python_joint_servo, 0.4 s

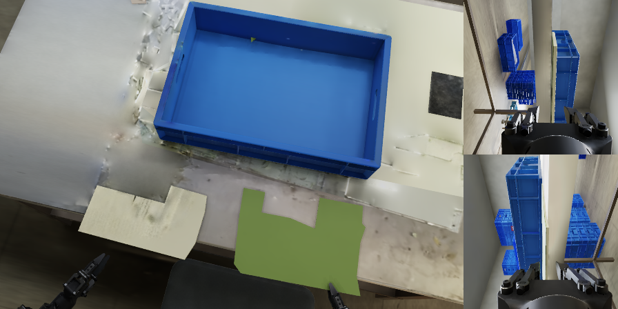R joints -103 37 0 91 119 5 -60, 258 -210 -1, 84 54 -1, -1 -1 -100, 28. L joints 112 -45 -26 -73 -108 17 72, 198 377 0, 90 -44 -1, 1 0 100, 43. Camera 166 27 1137, 32 7 -94, 23 -97 0
right.servo_j([-1.796, 0.644, 0.000, 1.582, 2.084, 0.081, -1.052])
right.gripper.move(0.028)
left.servo_j([1.949, -0.779, -0.460, -1.270, -1.881, 0.295, 1.251])
left.gripper.move(0.043)

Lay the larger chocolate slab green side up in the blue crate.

right.servo_j([-1.758, 0.659, -0.006, 1.591, 2.080, 0.074, -1.016])
right.gripper.move(0.017)
left.servo_j([1.977, -0.840, -0.440, -1.413, -1.847, 0.206, 1.151])
left.gripper.move(0.044)
